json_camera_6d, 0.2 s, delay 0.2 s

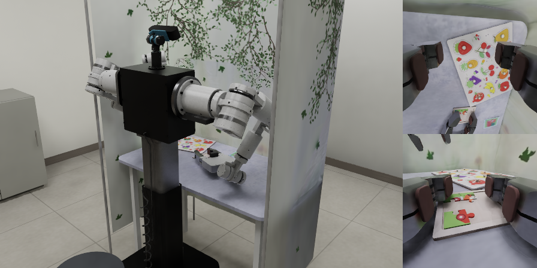R 7 107 2161, -40 -23 89, 92 -11 39, 68. L -237 -41 2305, 17 84 52, 64 -49 59, 102. Camera 869, 0 -94 -34
{"right": {"position": [0.007, 0.107, 2.161], "rotation": [-0.007, -0.967, -0.253, 0.917, -0.107, 0.385], "gripper": 0.068}, "left": {"position": [-0.237, -0.041, 2.305], "rotation": [-0.753, -0.228, 0.617, 0.636, -0.495, 0.592], "gripper": 0.102}}

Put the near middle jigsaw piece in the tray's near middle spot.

{"right": {"position": [0.009, 0.101, 2.151], "rotation": [-0.005, -0.967, -0.253, 0.917, -0.106, 0.386], "gripper": 0.068}, "left": {"position": [-0.237, -0.040, 2.305], "rotation": [-0.753, -0.227, 0.617, 0.635, -0.495, 0.593], "gripper": 0.102}}
